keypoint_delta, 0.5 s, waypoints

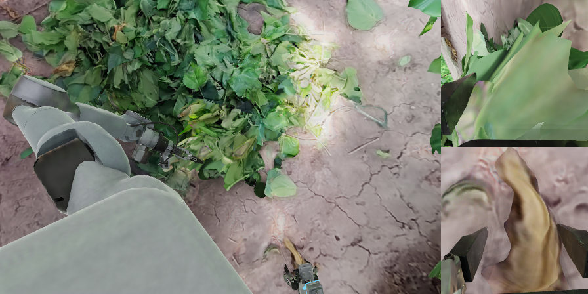R 272 1156 -150, -6 88 47, 98 -5 22, 71. L -88 1146 227, 79 54 -29, -44 83 34, 97. Camera 1287, 0 97 24, 100 0 0

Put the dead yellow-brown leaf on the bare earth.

R504514493507499500493500497 L501498499496506502502500497
